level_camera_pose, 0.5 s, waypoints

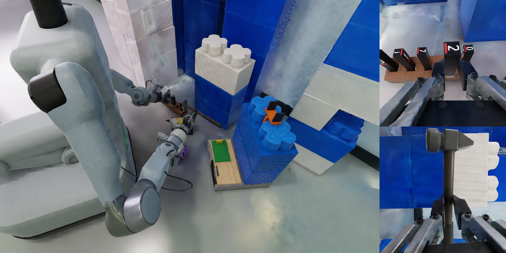R 30 730 671, 48 1 88, -3 -100 3, 14. L -113 893 930, 55 64 53, 69 0 -72, 18. Camera 1022, 0 79 62, 100 0 0
R507683418548501588497400503014 L472723482555564553569500428018

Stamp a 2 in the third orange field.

R507683418548501588496400503000 L473727486554565554571500430000
